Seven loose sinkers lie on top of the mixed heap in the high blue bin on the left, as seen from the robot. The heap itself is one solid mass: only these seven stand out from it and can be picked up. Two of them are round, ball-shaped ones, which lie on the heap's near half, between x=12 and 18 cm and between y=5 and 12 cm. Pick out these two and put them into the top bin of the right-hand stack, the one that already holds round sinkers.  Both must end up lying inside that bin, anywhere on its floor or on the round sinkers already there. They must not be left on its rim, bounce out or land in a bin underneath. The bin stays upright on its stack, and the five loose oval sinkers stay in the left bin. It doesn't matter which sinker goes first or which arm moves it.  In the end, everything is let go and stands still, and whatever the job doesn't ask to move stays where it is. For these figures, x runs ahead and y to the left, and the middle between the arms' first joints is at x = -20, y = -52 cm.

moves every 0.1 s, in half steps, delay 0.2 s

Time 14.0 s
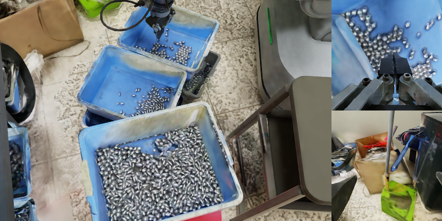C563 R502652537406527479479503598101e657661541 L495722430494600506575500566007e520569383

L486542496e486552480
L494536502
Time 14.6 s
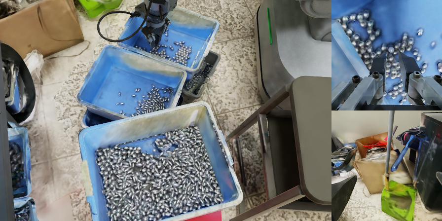C563 R502652537406527479479503598101e657661541 L492732430494600507575500566017e517579382

Le500506488
hold
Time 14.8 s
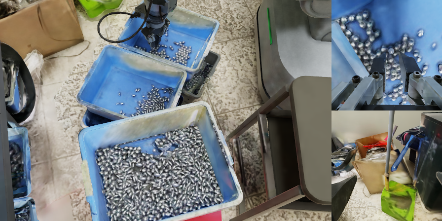C563 R502652537406527479479503598101e657661541 L492733430494600506575500566017e516580381

hold
hold
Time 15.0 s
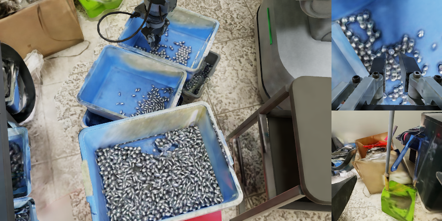C563 R502652537406527479479503598101e657661541 L492733430494600507575500566017e517581380

hold
L500506498
L498512498
L498512498
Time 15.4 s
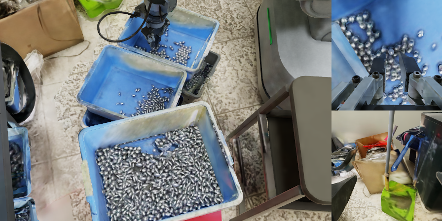C563 R502652537406527479479503598101e657661541 L492733430494600507575500566017e516581380

L500510500
L500508500
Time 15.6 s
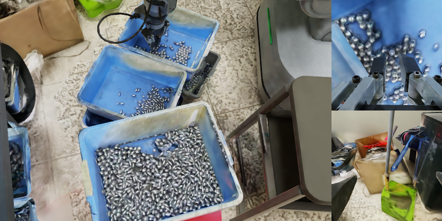C563 R502652537406527479479503598101e657661541 L491734430494600506575500566017e516582380

L500506500e500510490
Le500510488
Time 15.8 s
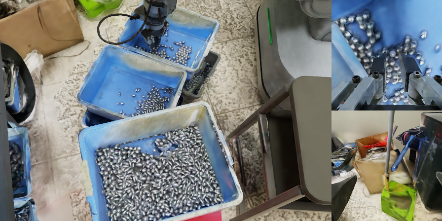C563 R502652537406527479479503598101e657661541 L491735430494600507575500566017e516583380

L500500500
hold
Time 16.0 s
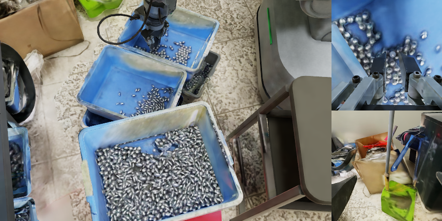C563 R502652537406527479479503598101e657661541 L491735430494600506575500566017e516583380

hold
hold
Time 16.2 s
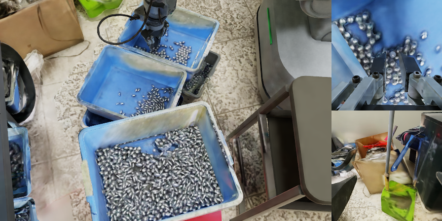C563 R502652537406527479479503598101e657661541 L491735430494600507575500566017e516584379

L500500500500500500483
L500500500500500500483
L500500500500500500491
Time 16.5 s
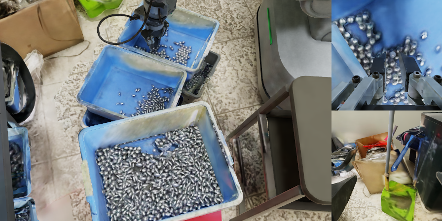C563 R502652537406527479479503598101e657661541 L491735430494600507575500566013e516584379

L500500500500500500494
L500500500500500500494
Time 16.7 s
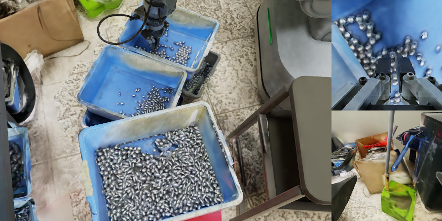C563 R502652537406527479479503598101e657661541 L491735430494600507575500566007e516584379

L500500500500500500494
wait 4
L500486500
L500472500
L502454512
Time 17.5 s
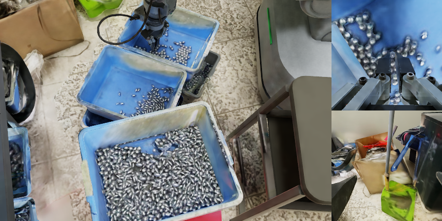C563 R502652537406527479479503598101e657661541 L491735430494600506575500566007e516583379

L506444524
L509474538
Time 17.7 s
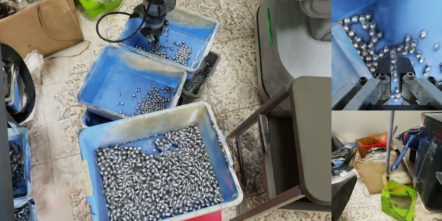C563 R502652537406527479479503598101e657661541 L491732430494600506575500566007e517581378

L511512544
L512536528
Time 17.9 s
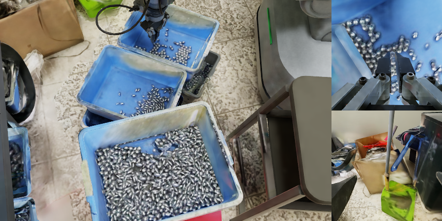C563 R502652537406527479479503598101e657661541 L491727432494600506575500566007e518578379

L502538510
L498530500
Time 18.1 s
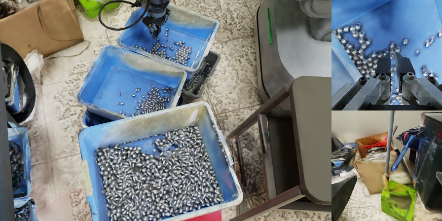C563 R502652537406527479479503598101e657661541 L493729436494600506575500566007e517580382

L500522498
L500510500
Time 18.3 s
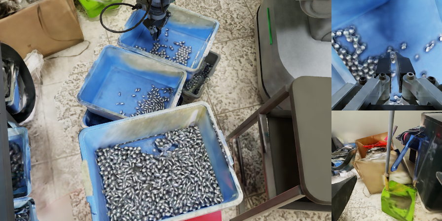C563 R502652537406527479479503598101e657661541 L493733437494600507575500566007e516583383

Le500508492
Le500506490
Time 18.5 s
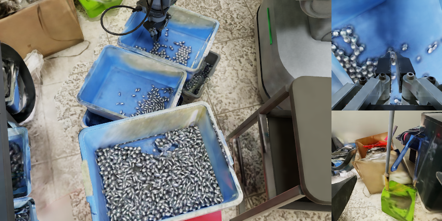C563 R502652537406527479479503598101e657661541 L493734437494600507575500566007e515584383

hold
hold
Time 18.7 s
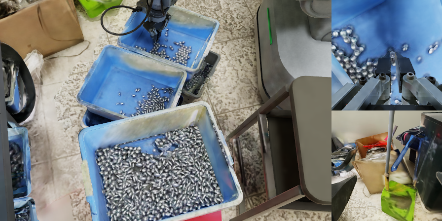C563 R502652537406527479479503598101e657661541 L493735437494600506575500566007e515585383

hold
hold
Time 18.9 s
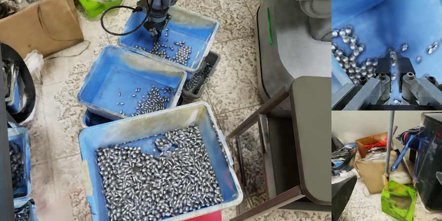C563 R502652537406527479479503598101e657661541 L493735437494600507575500566007e515585382

L498500500500500500514
L498500500500500500512
L500500500500500500509
hold
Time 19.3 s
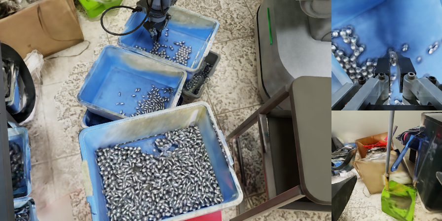C563 R502652537406527479479503598101e657661541 L493735437494600506575500566012e515585382

hold
hold
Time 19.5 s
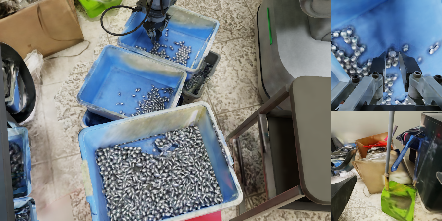C563 R502652537406527479479503598101e657661541 L492735437494600506575500566017e515585382

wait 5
L500482494
L500466490
L496436476
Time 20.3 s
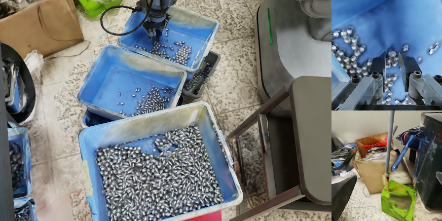C563 R502652537406527479479503598101e657661541 L493734437494600506575500566017e515584382

L501418466
L497398446
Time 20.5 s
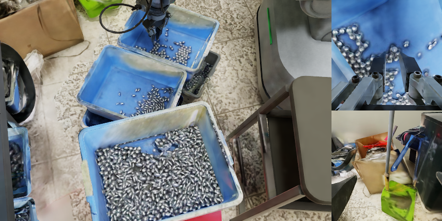C563 R502652537406527479479503598101e657661541 L493730435494600506575500566017e517581380

L499388434
L499388416e573388457
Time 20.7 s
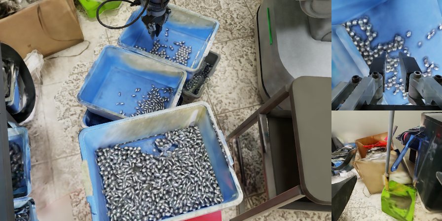C563 R502652537406527479479503598101e657661541 L492721431494600507575500566017e520574375

L501394410e581390467
L500404392
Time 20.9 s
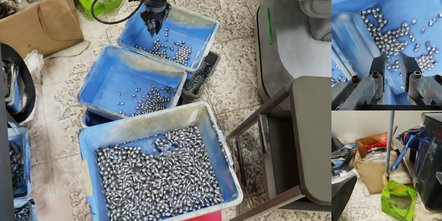C563 R502652537406527479479503598101e657661541 L492710424495600507575499566017e527564369

L500410388
L502414388e593432459
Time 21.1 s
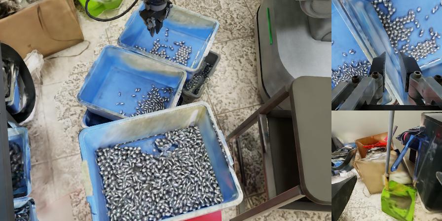C563 R502652537406527479479503598101e657661541 L493699415494600507576500565017e535554364

L500412390e592430479
L500412384
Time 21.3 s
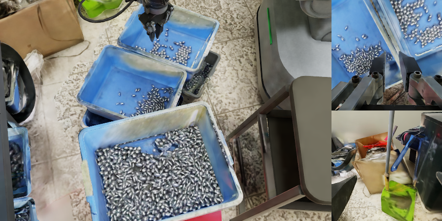C563 R502652537406527479479503598101e657661541 L493691403495600507576499565017e544548358

L498412386
L496412388e580454497
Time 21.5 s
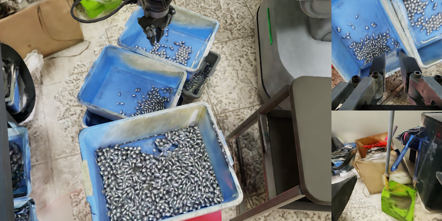C563 R502652537406527479479503598101e657661541 L494682392495600507576499565017e553541355

L494410386e570450519
L494412380
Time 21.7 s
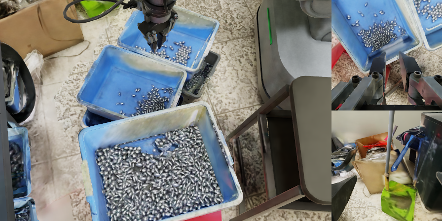C563 R502652537406527479479503598101e657661541 L494673382495600507576499565017e562537353

L494414378
L494420378e540480509
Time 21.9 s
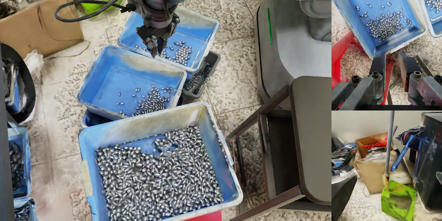C563 R502652537406527479479503598101e657661541 L495665370495600507576499565017e569533354

L494424372e528486508
L498440362
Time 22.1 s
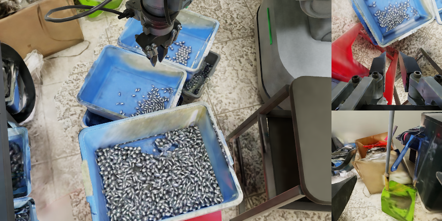C563 R502652537406527479479503598101e657661541 L495657359495600507576499565017e575530354

L498454358
L500488362
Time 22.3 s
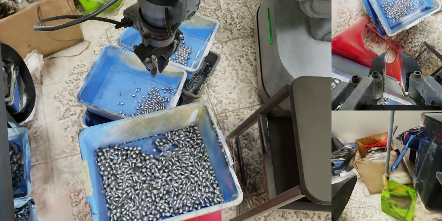C563 R502652537406527479479503598101e657661541 L495650346495600507576499565017e577529354

L498510366
L501550406
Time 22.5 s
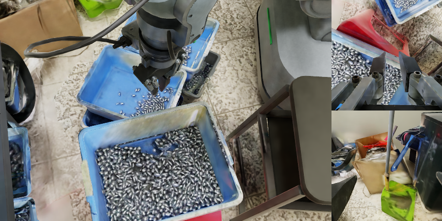C563 R502652537406527479479503598101e657661541 L495647333495600507576499565017e578531351

L497574442e479548454
L498574478e481540462
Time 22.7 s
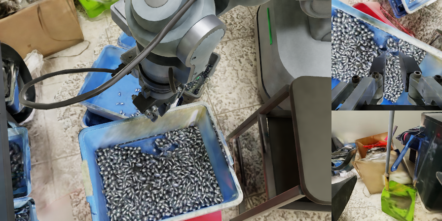C563 R502652537406527479479503598101e657661541 L495649321494600507575500566017e577535347

L496562494
L494540502
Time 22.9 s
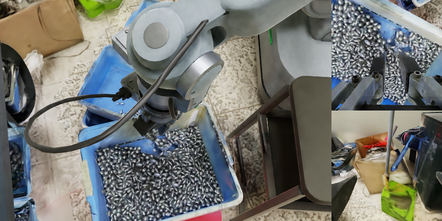C563 R502652537406527479479503598101e657661541 L496657316494600506575500566017e575539342

L500532504
L500516502
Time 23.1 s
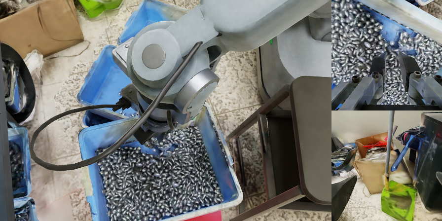C563 R502652537406527479479503598101e657661541 L495663316494600506575500566017e573542340

L500506500
hold
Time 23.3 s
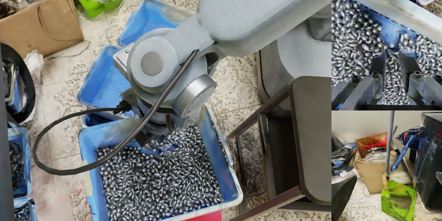C563 R502652537406527479479503598101e657661541 L495665316494600506575500566017e573543340

hold
hold
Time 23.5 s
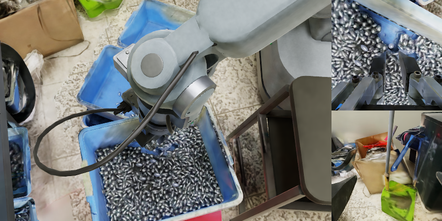C563 R502652537406527479479503598101e657661541 L495666316494600507575500566017e572543339

hold
L498504500
L498510500
L498514502
L498514502
L498514502
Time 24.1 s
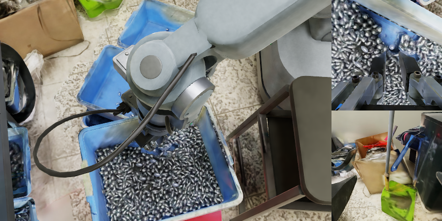C563 R502652537406527479479503598101e657661541 L494667316494600506575500566017e572544339

L500514502
L500514502
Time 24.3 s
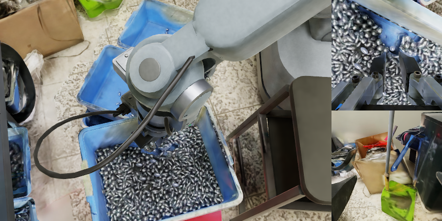C563 R502652537406527479479503598101e657661541 L494668316494600506575500566017e571544339

L500514502
L500512502
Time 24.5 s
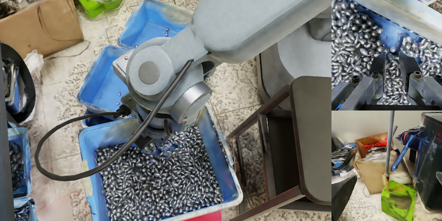C563 R502652537406527479479503598101e657661541 L494670316494600506575500566017e571545338

L500510502
L500510502
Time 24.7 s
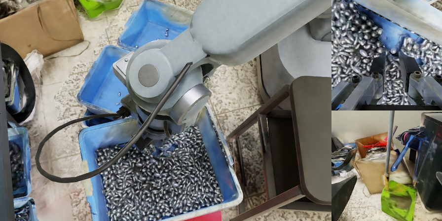C563 R502652537406527479479503598101e657661541 L494671316494600506575500566017e570545338

L500508502
L500506504
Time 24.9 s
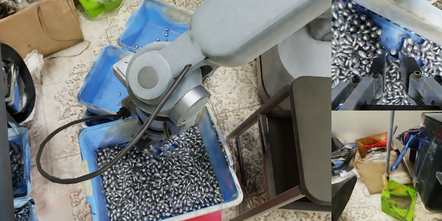C563 R502652537406527479479503598101e657661541 L494672316494600506575500566017e570546338

L500506504
L502506502
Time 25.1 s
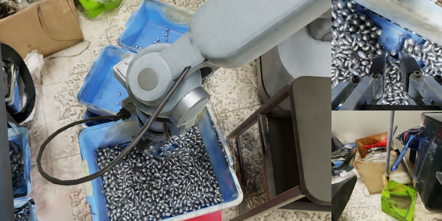C563 R502652537406527479479503598101e657661541 L494672316494600506575500566017e570546338

L502506502
L500504502
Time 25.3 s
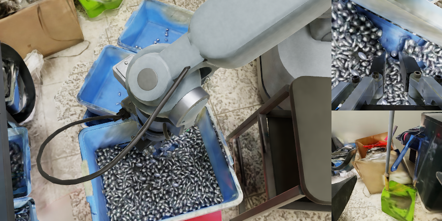C563 R502652537406527479479503598101e657661541 L494673316494600506575500566017e570546338

L500504502
L500504502
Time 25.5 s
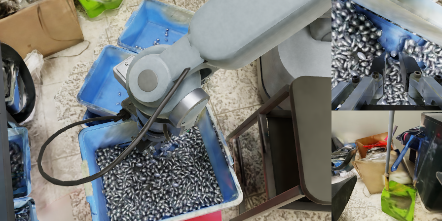C563 R502652537406527479479503598101e657661541 L494673316494600506575500566017e570547338

L500504502
L500504502
